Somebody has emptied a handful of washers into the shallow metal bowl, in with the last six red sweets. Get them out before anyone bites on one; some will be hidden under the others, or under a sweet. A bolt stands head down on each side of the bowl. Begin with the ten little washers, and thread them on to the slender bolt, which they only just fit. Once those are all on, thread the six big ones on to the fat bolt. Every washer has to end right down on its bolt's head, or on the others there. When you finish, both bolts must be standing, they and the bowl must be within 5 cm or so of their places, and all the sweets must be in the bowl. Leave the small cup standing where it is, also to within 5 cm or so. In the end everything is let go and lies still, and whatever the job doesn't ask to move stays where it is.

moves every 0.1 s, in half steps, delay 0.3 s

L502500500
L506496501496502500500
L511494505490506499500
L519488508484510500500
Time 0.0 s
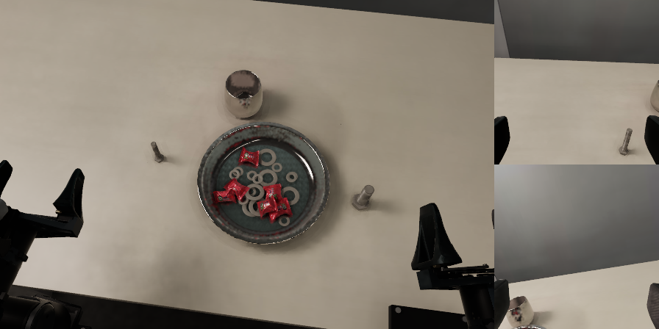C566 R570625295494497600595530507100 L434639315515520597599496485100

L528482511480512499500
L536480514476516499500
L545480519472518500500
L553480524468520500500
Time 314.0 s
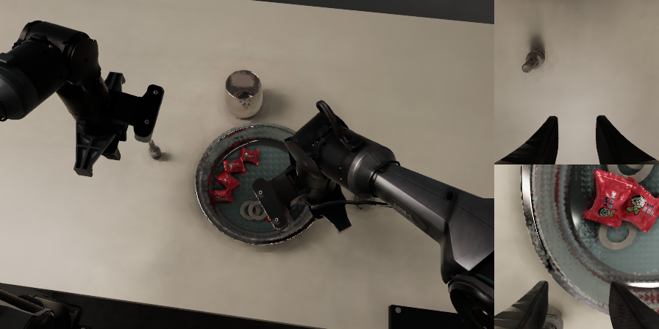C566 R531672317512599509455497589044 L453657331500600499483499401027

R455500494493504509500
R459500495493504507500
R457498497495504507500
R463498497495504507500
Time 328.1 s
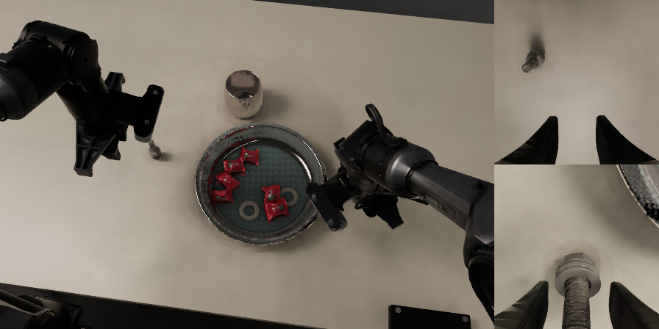C566 R556678320526596512454501589044 L453657331500600499483499401027

R412478489496506515500
R412494493496506515500
R413502495494506515500
R411506495492506515500
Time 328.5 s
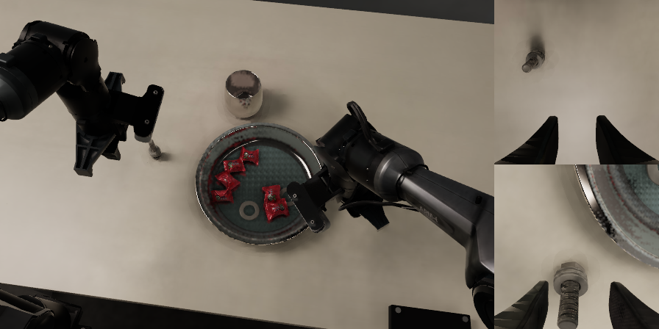C566 R546671318524596512453501588044 L453657331500600499483499401027

R413504495492506515500
R410504493492506517500
R412504493492504517500
R417504494492504515500
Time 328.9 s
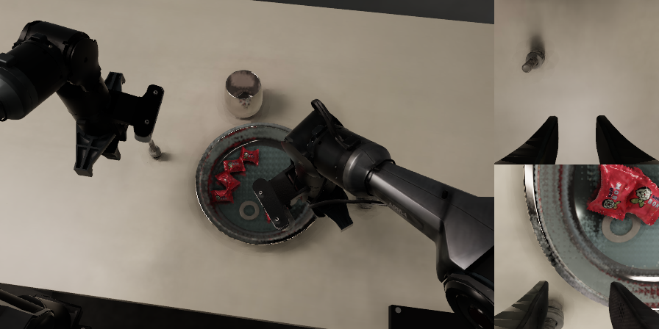C566 R532672318516598509454500589044 L453657331500600499483499401027

R441500495493504511500
R449498494495504509500
R455498496495504509500
R457498495495504507500
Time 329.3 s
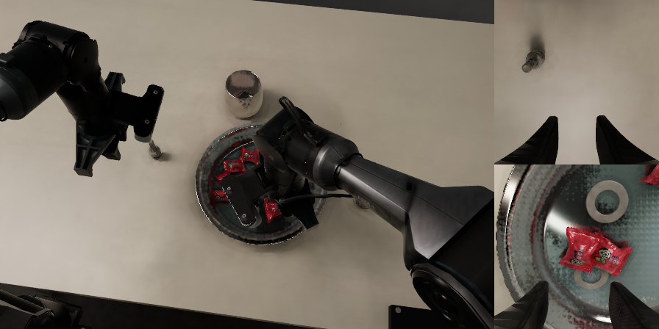C566 R519673317508600505455499590044 L453657331500600499483499401027

R461498495495504507500
R467496496497502506500
R471496496497502504500
R473496495
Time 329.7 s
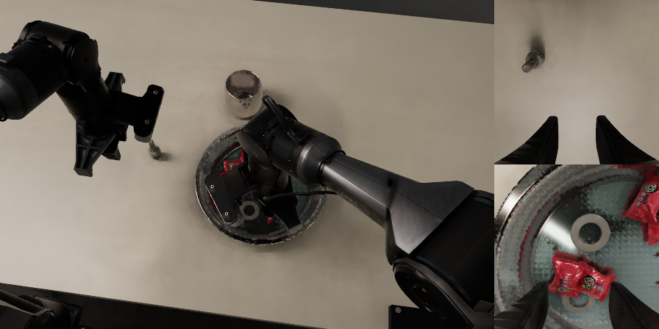C566 R512674317504600503457499590044 L453657331500600499483499401027

R475496497497502504500
R475496497497504504500
R477494497497504504500
R483494496
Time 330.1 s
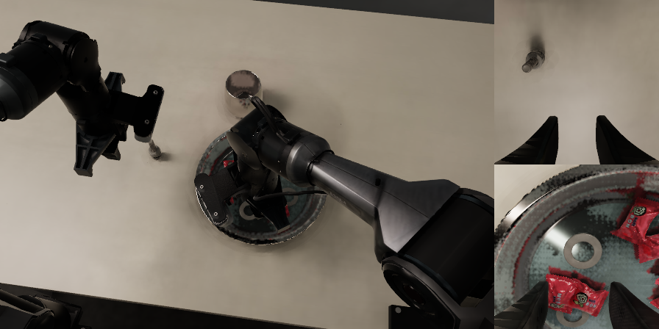C566 R509675317502600502456499590044 L453657331500600499483499401027

R489494495
R494494497
R494494497
R494494497
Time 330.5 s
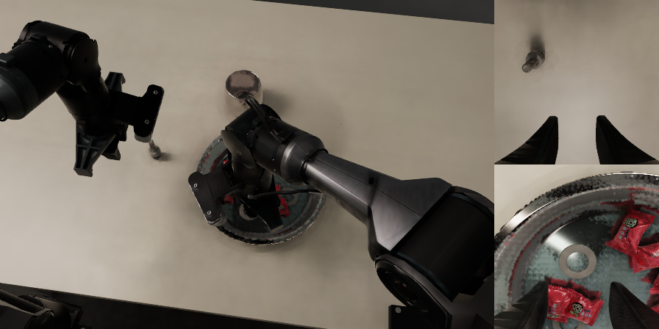C566 R506675317501600501457499590044 L453657331500600499483499401027

R496494497
R498496498
hold
hold
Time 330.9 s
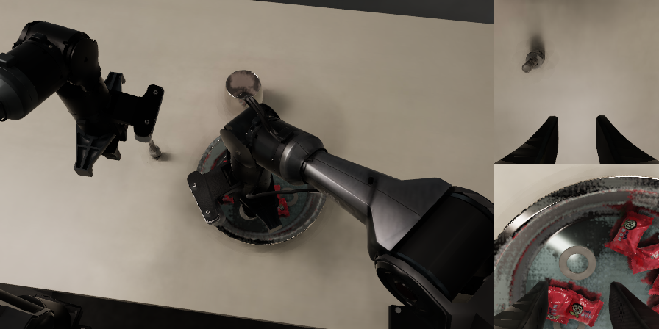C566 R506675317500600501458499591044 L453657331500600499483499401027

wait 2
R498510500
R498520500
R498530500
R498536500
R498540500
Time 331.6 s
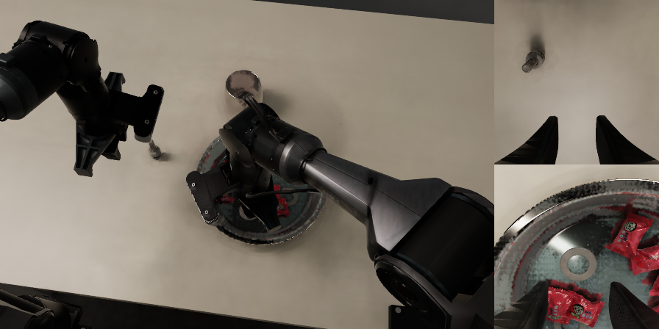C566 R506675317501600500458500591044 L453657331500600499483499401027

R500540500
R500538500
R500538500
R500532500
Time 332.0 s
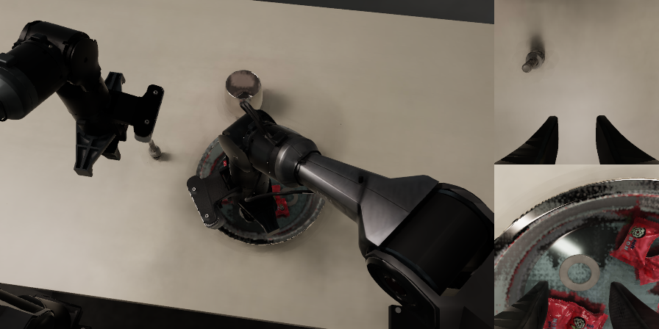C566 R506679316501600500458501591044 L453657331500600499483499401027

R500526500
R500520500
R500518500
R500514498
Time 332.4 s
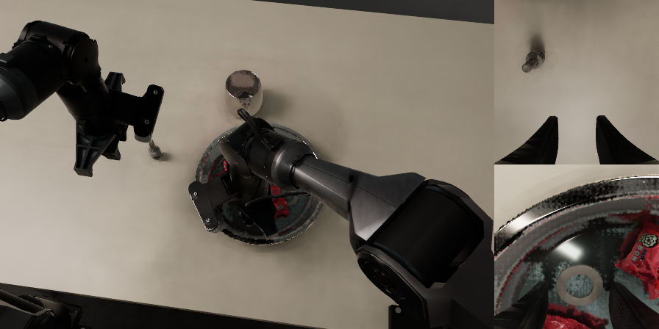C566 R506684316501600500458501591043 L453657331500600499483499401027

R502512498
R502510498
R502510498
R502508500
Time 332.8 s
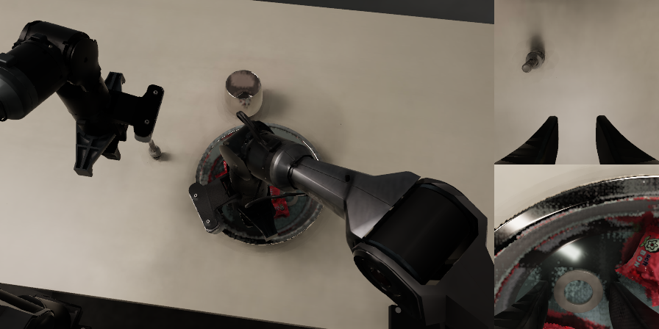C566 R505686317501600500458501591043 L453657331500600499483499401027

R502508500
R500506500502498500485
R500506500500498500485
R502506498500498500491
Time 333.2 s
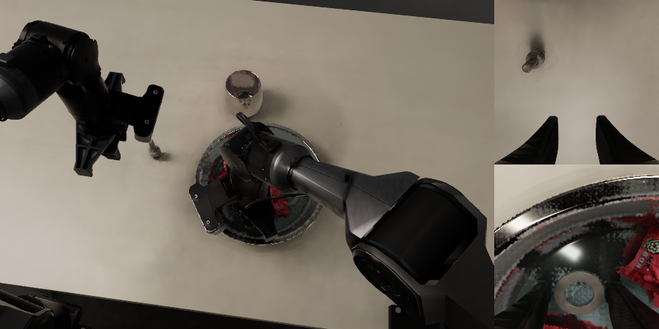C566 R505686316501600500458500591043 L453657331500600499483499401027

R502504500500498500494
R502504498500498500494
R502504498500498500494
R502504498500498500504
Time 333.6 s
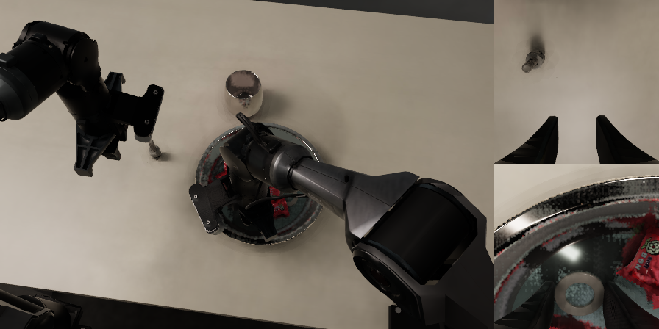C566 R505686317500600500458500591035 L453657331500600499483499401027

R502504500
R502498498
R502490498
R502470498
R504452498
R502454500
R498462502
R497474504
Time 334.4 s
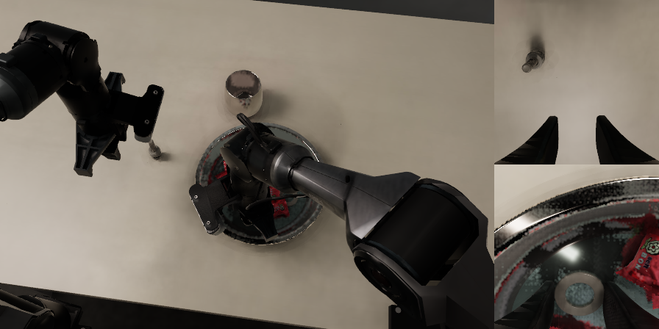C566 R505686316500600500458500591035 L453657331500600499483499401027

R497480506
R497480506
R497480506
R499482504
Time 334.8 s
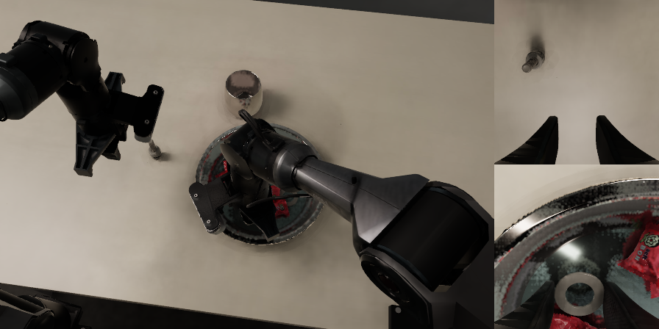C566 R506683316501600500458501591035 L453657331500600499483499401027

R500488504
R500494502
hold
hold
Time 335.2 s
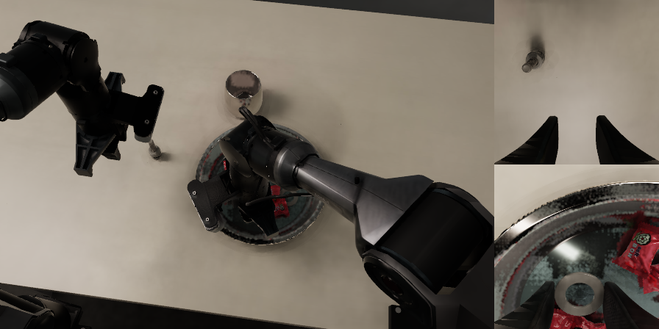C566 R505681316500600500458500591035 L453657331500600499483499401027

hold
R512468500503500496500
R522434499505500491500
R548432500507500489500
R571448501506500487500
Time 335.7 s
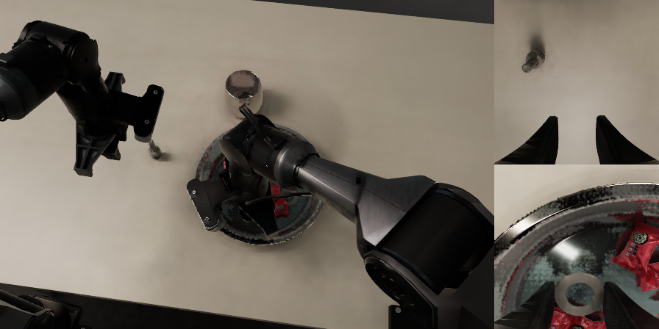C566 R505680316500600500457500590035 L453657331500600499483499401027

R581470502504500487500
R591484501504500485500
R595490498504500485500
R593490498504498485500
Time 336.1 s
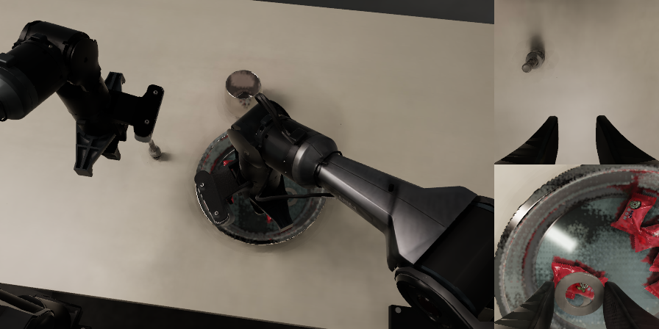C566 R512669317504600504457498590035 L453657331500600499483499401027

R593490500504498485500
R593490500504498487500
R591492501504498487500
R587492501504498487500
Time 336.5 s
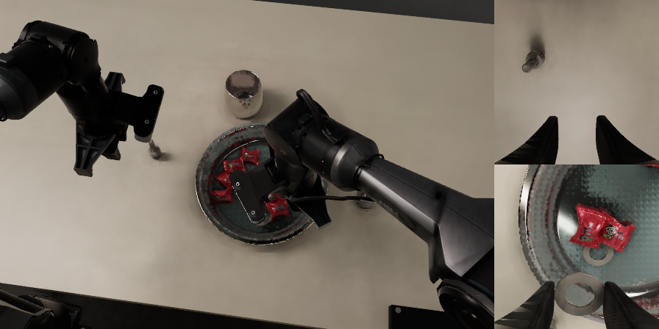C566 R526666317511599507457498590035 L453657331500600499483499401027

R579492502505498489500
R567494502505496491500
R557496501503496492500
R542500501503498494500
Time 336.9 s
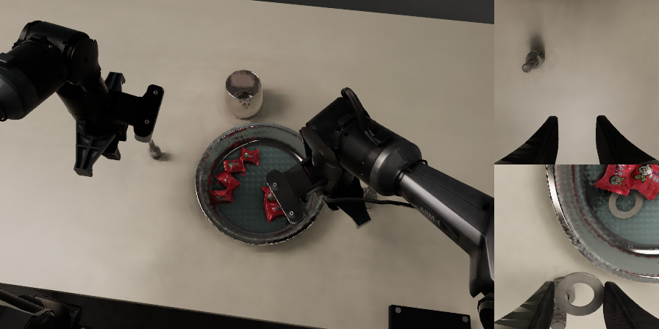C566 R540663317517598509456499590035 L453657331500600499483499401027

R533508504
R525514507
R519518510
R513516508
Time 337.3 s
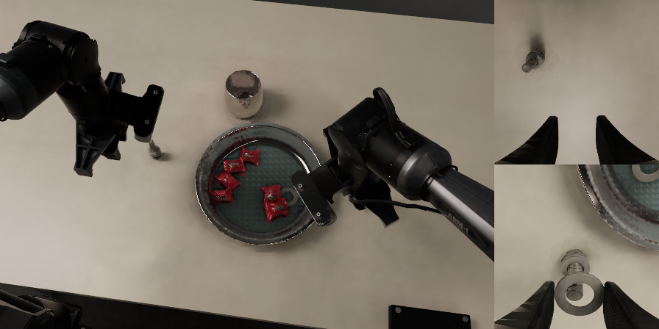C566 R548662317520597511455500590035 L453657331500600499483499401027

R511518507
R513522506
R515524506
R513522506
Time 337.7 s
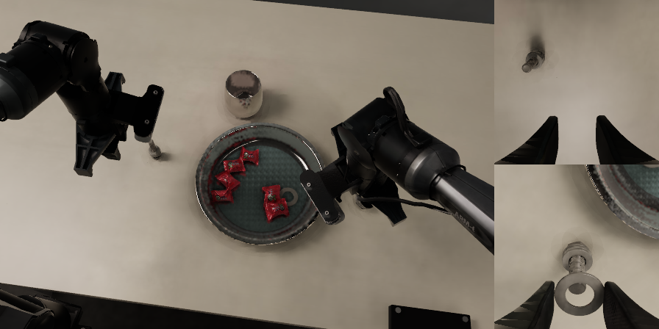C566 R551663318520597511456499590035 L453657331500600499483499401027

R510520503
R506516501
R506514499
R504514500
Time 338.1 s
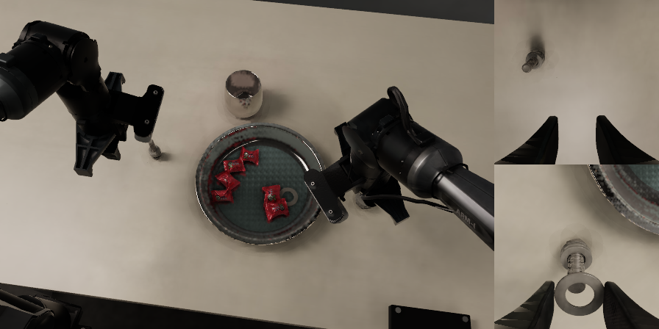C566 R552664319520597512456498590035 L453657331500600499483499401027

R504514500
R504512500
R502506500
hold
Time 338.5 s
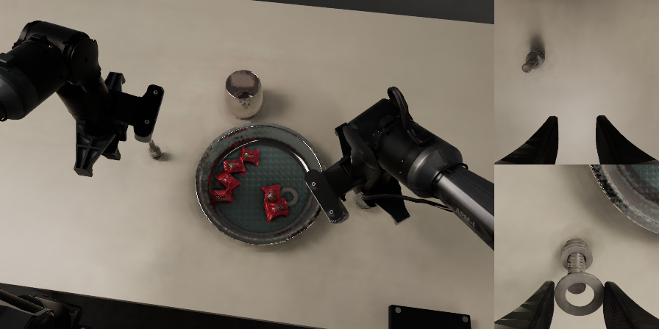C566 R553665319521597512455499589035 L453657331500600499483499401027

hold
hold
R502506502
R506510503
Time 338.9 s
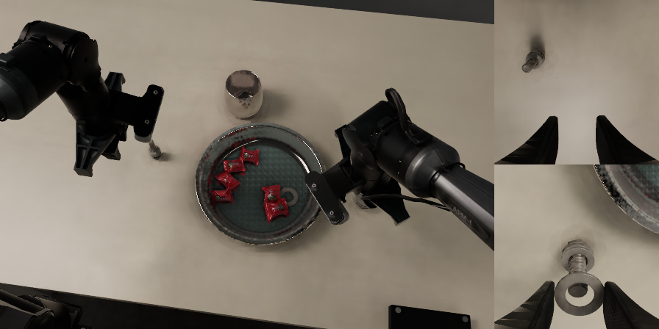C566 R553666319521597511455499589035 L453657331500600499483499401027

R508514503
R508512503
R509510505
R511510505
R511510507
R509510505
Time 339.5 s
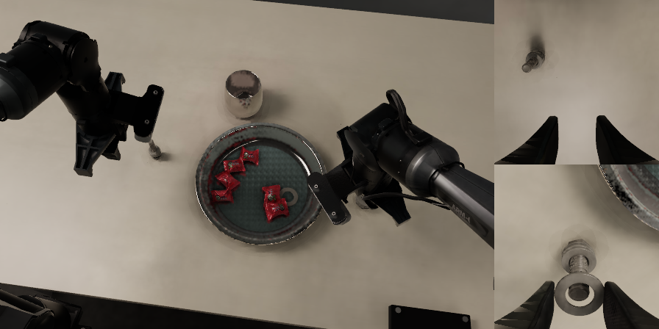C566 R554668319521597511455499589035 L453657331500600499483499401027

R509508505
R507508505
R507506505
R506506503
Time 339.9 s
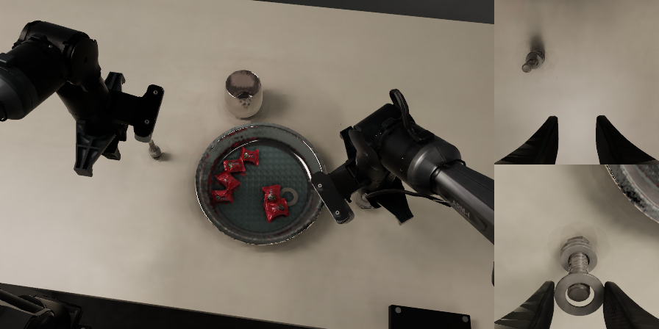C566 R556669320521597511455499589035 L453657331500600499483499401027

R506506503
R504504501
R502502502
R500504500
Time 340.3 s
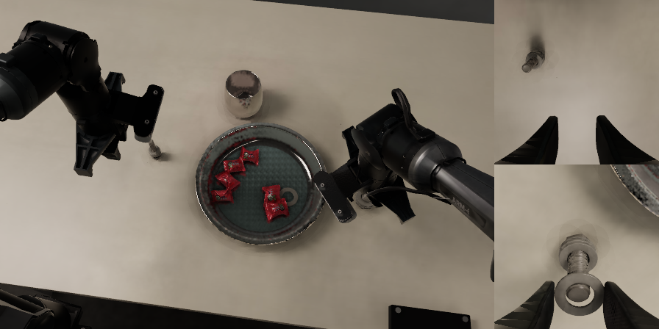C566 R557671321521597511455499589035 L453657331500600499483499401027

R500508498
R500512498
R498514498
R498508500
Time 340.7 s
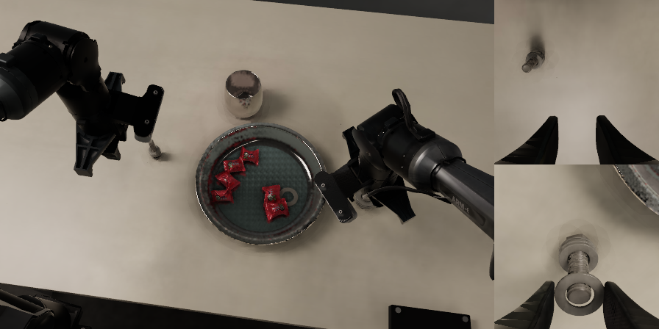C566 R557671321521597511455499589035 L453657331500600499483499401027

R498504500
hold
hold
R498506498
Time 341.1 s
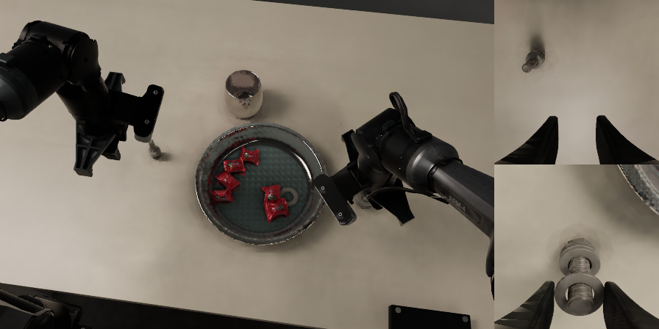C566 R557673321521597511454500589035 L453657331500600499483499401027

R498510498
R496516499
R496520500
R496518500
R496516500
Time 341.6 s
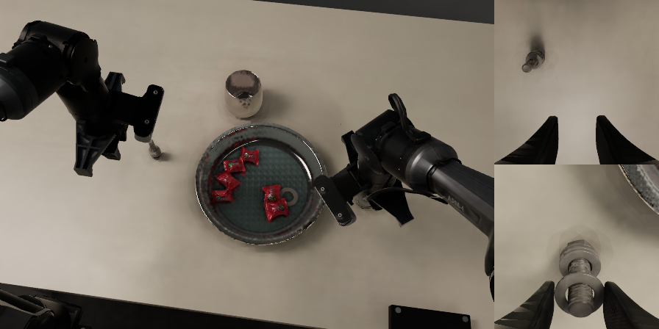C566 R557674321521597511455499589035 L453657331500600499483499401027

R496510499500498500514
R496506499500498500508
R496502499
R496502499
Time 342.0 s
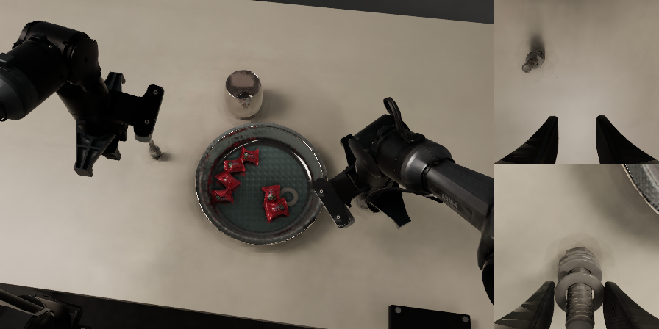C566 R558677321521597511455500589037 L453657331500600499483499401027

R496500499
R496500499
hold
R485478492
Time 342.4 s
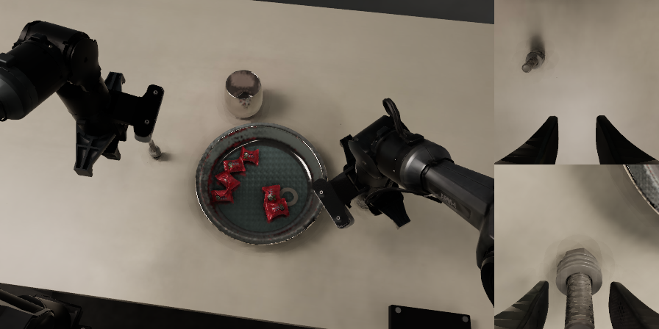C566 R558677321521597511455499589043 L453657331500600499483499401027

R470458486
R444454487499506506500
R424456489497512510500
R431468493498514512500
R427484499496516515500
R422500506492520519500
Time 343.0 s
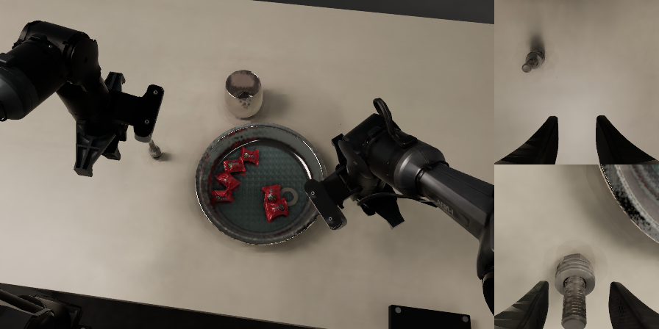C566 R552673320521597511454499589043 L453657331500600499483499401027

R419508510490522519500
R436506506492518517500
R446504505494514513500
R452502504494512513500
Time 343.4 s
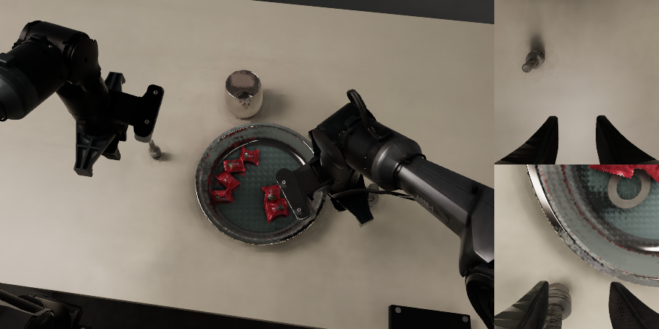C566 R539672321512599508463498593043 L453657331500600499483499401027

R454502504493512511500
R460500503495512511500
R466498502495510509500
R472498502495508507500
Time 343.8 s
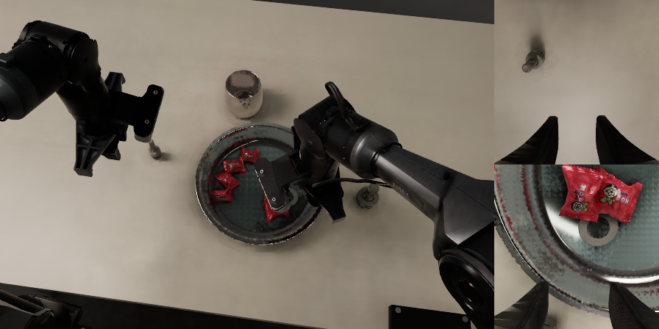C566 R532674322507600505467498595043 L453657331500600499483499401027

R474498501497506506500
R476498501497506506500
R476496501497506506500
R476496503497508506500
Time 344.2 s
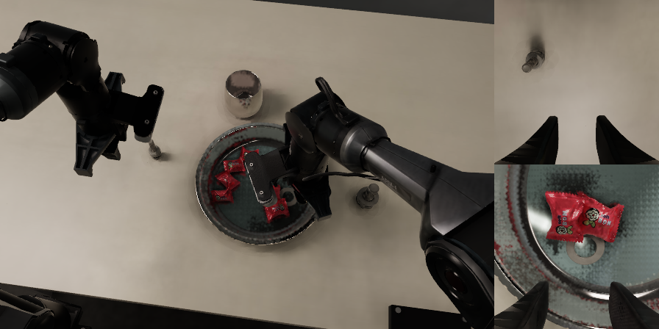C566 R527675323504600503472498596043 L453657331500600499483499401027

R482496502497506506500
R488494500497504504500
R492494499
R494494499
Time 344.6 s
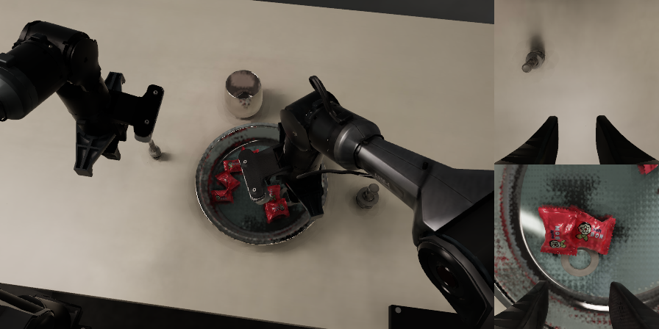C566 R525675323502600502474499597043 L453657331500600499483499401027

R494494499
R494492499
R496494499
R498496498
hold
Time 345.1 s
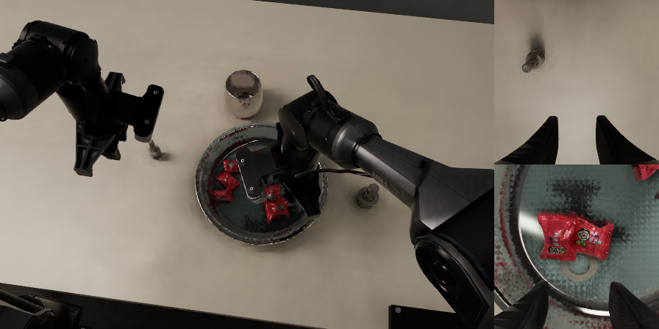C566 R524675323501600501475499597043 L453657331500600499483499401027

hold
hold
hold
R502510504
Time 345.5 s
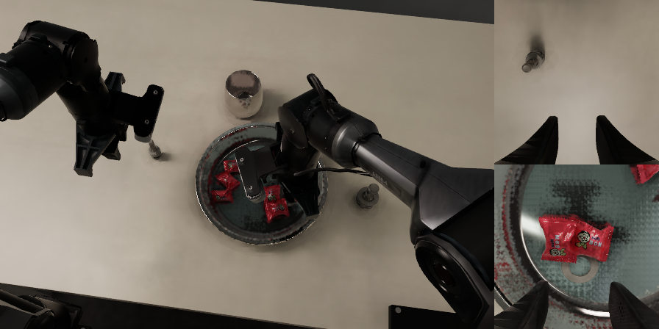C566 R523675323500600500476500597043 L453657331500600499483499401027

R504520503
R505528505
R507536505
R507540505
R506540503
R506540503
R506540503
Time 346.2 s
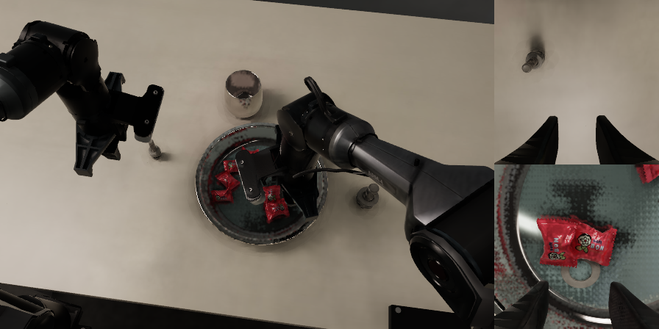C566 R523678323500600499476501597043 L453657331500600499483499401027

R506534503
R504526503
R504520501
R506518501
